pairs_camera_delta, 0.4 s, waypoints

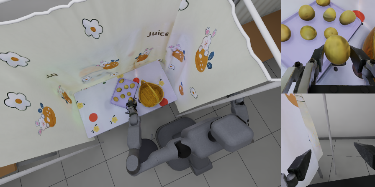R 615 -162 1301, -60 -67 44, 78 -61 14, 88. L -96 59 1411, -17 -56 81, 94 -35 -4, 46. Camera 1470, -1 -23 -97

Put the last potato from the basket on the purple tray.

L: position x=-53 y=+25 z=+52 rotation rx=-1.0 ry=-2.5 rz=-10.8 grip=-46
